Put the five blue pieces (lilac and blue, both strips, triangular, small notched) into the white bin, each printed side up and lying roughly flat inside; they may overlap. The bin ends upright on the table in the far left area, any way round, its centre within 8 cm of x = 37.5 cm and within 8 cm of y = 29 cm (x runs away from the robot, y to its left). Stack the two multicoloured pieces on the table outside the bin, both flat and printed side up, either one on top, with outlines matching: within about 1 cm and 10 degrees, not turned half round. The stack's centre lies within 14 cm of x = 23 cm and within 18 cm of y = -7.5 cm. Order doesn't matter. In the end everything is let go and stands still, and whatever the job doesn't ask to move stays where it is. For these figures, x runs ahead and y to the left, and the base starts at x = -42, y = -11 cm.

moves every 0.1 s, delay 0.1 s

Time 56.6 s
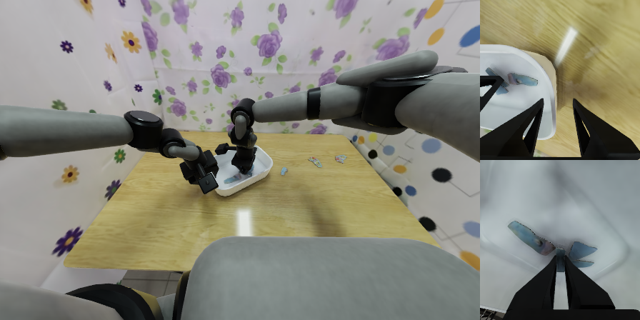C546 R506605334501600500533500594013e565519301 L474598317515599507416516449050e423506251

R497496501
R498496501
R498496501
R498496501
R499497500
R499498500
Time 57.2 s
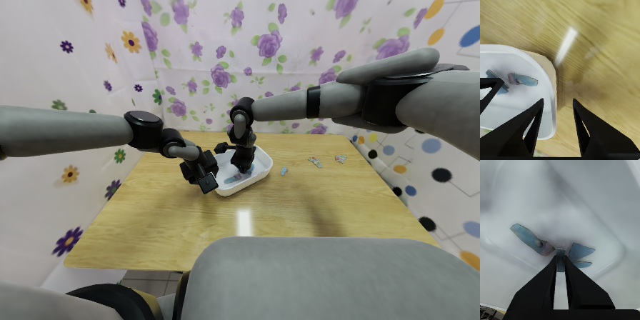C546 R506605334500600500533500595013e565518301 L474598317515599507416516449050e423506251

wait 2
R500483500500501500536 L501499500500500500460
R500467500500501500536 L501499500500500500460
R503453503501498500529 L501499500500500500465
R506451501500495499509 L500499499500500500485
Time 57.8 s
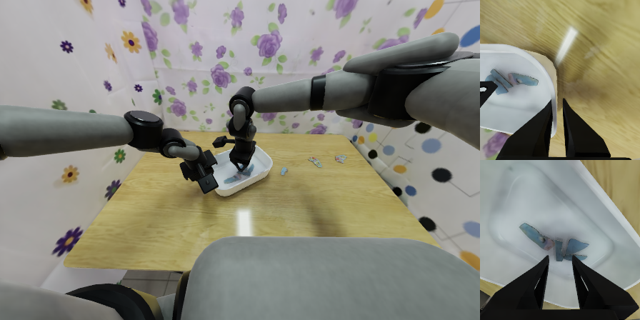C546 R505594334498600499532501595047e565512299 L474598318515599507416517449005e423506251

R512463503501491498500e505466483
R515476503501489499500e506467480
R521484502501485499500 L499495500
R525485504502482499500 L498491500
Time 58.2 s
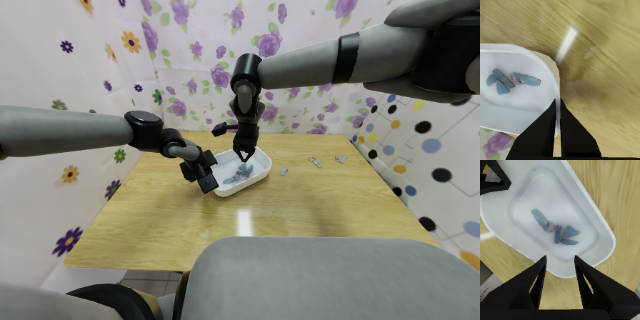C546 R508583334499600499519501598047e569502293 L474598318515599507416517449005e423505250

R535491504502474499500 L490490500
R541494505501468500500 L482492499
R545496504501466499500 L482497502
R544496505501466499500 L487501503
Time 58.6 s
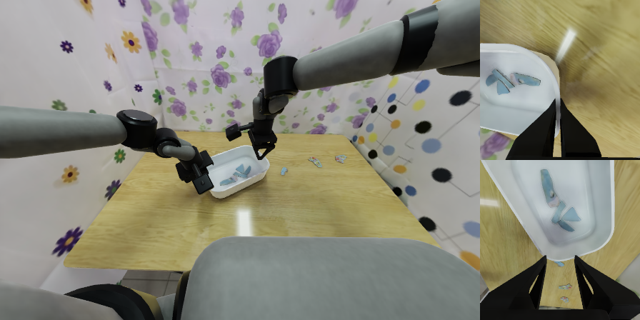C546 R521581335499600500477500597047e579494282 L471597316515599506416516449005e423505249

R541497503500465500500e538504478 L495502501
R541498504501466500500e537510482 L499502500
R540507502500470500500
R537514501499472500500
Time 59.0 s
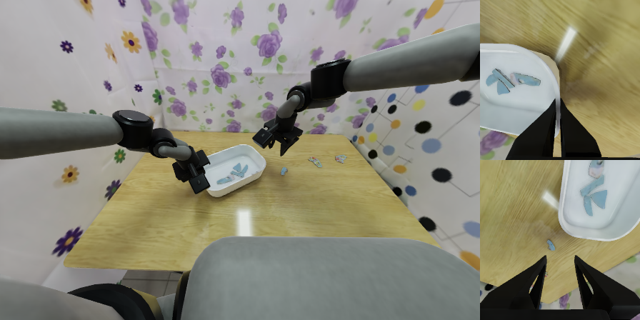C546 R537580336500600501431499572047e593495274 L469598317515599507416516449005e423505248

R527524502499474500500
R521534502499476500500
R510540499499484500500
R503541498499491501500e507524515
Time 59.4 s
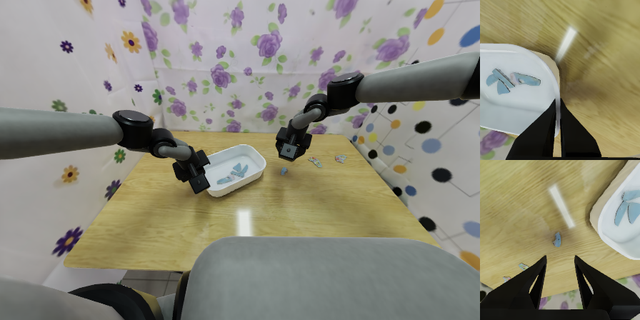C546 R547591337501600501409501541047e598502275 L469598318515599507416517449005e423505248

R499536498500496501500e507523513
R499532497
R499525498
R500520500
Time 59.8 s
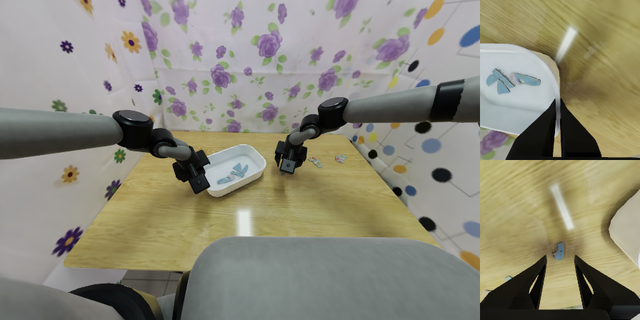C546 R548603337501600501407500537047e600508279 L469598318515599508416517449005e423505248

R499515500
R501511501
R501507501
R500504500
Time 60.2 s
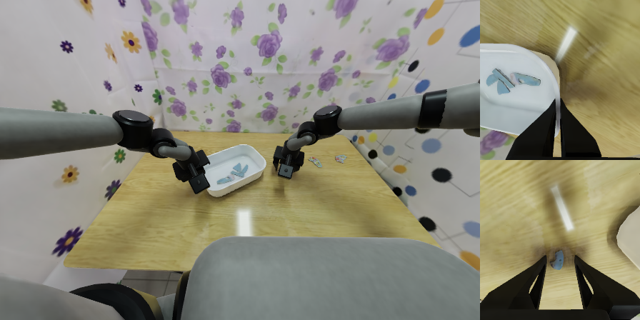C546 R547607336500600500407500537047e599510281 L469598318515599508416517449005e423505248

R500502501
R500502501
hold
hold
hold
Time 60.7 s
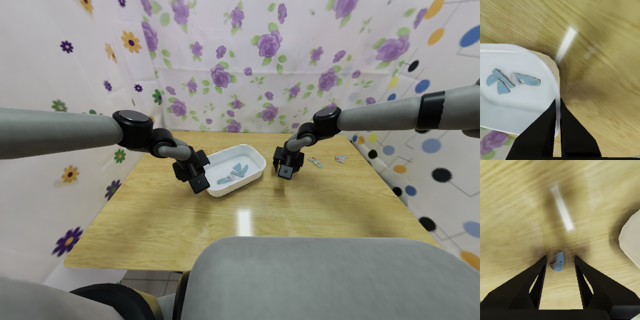C546 R547608336500600500407500537047e599511281 L469598318515599508416517449005e423505248

hold
hold
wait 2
R500499500500500500460
R500499500500500500460
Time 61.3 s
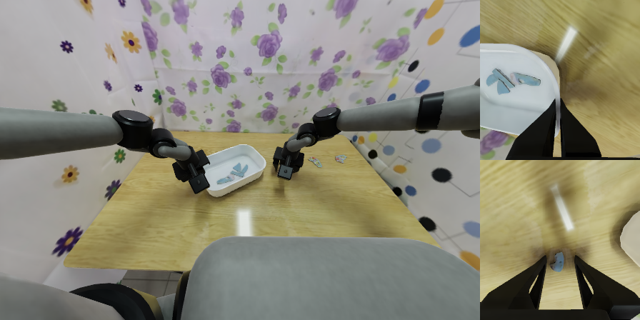C546 R548608337500600500407500537041e599511281 L469598318515599508416517449005e423505248

R500497498499500500467
R500497498499499500486
R500497499500499500486
R500497499500500500486
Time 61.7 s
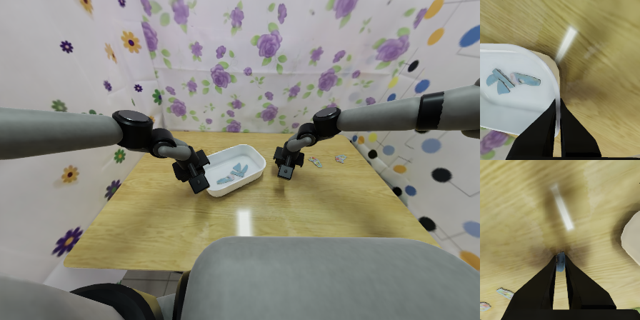C546 R548608337500600501407500537014e599510281 L469598318515599508416517449005e423505248

R500481499
R500465499
R500442500500496500490
R495426501501491500490
R472438501501482500490e499490499
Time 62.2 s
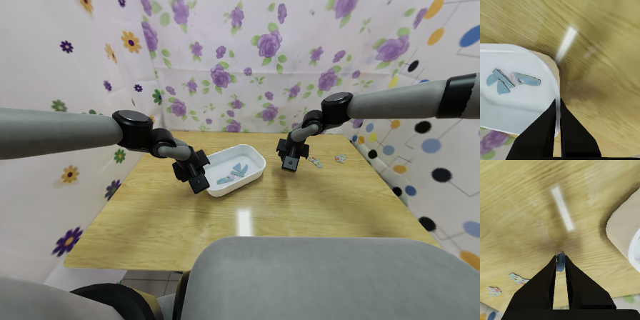C546 R548595336500600499406501535014e599506278 L469598318515599508416517449005e423505248

R451458499501475500490e490504519
R433487491498469500490
R429501490498466499490
R426500496499465500490
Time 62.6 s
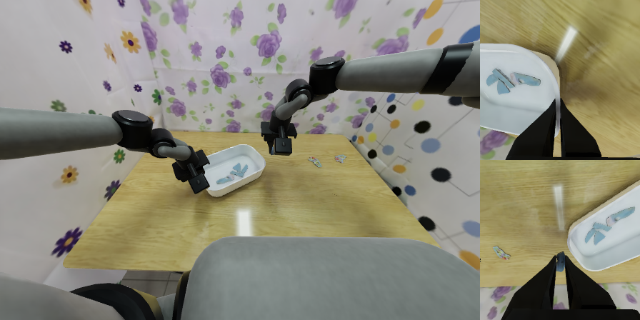C546 R528580336500600501400500500014e593506284 L468598318515599508416517449005e423505248

R426498496500465500490e450528542
R429507495500469500490e445532537
R431517493499472500490
R457534494499481499490
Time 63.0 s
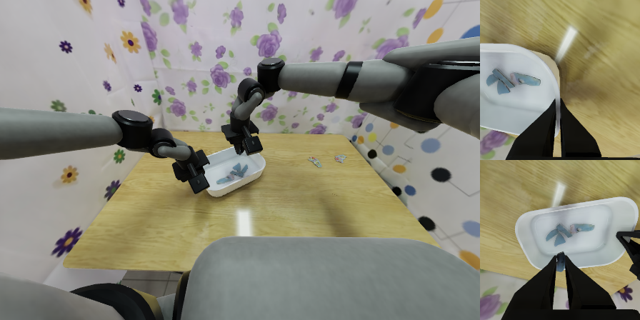C546 R500582336500600501410501457014e575517299 L468598318515599508416517449005e423505248

R476544494499488500490
R494543497499495501490
R498535498
R500522498
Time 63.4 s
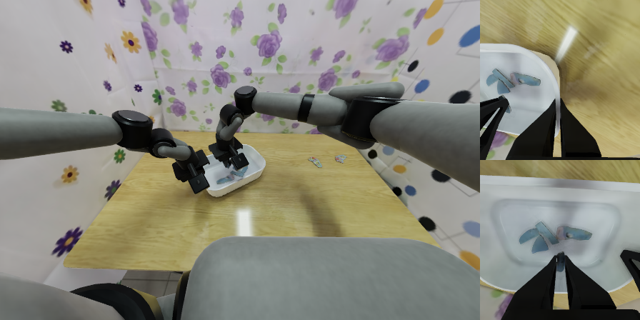C546 R491599336501600501417501445014e564530305 L468598318515599508416517449005e423505248

R499514498
R498505499
hold
R499497499
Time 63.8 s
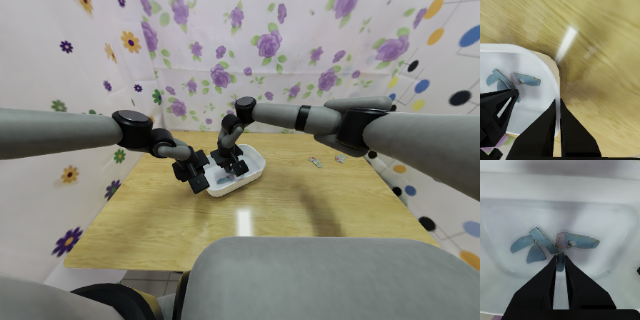C546 R491604335500600500417501445014e565535305 L468598318515599508416517449005e423505248

R500497499
R500498499
hold
R500498500
R500498500
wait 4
R500483501500500500540
R500467501500500499540
R508446504501502499540
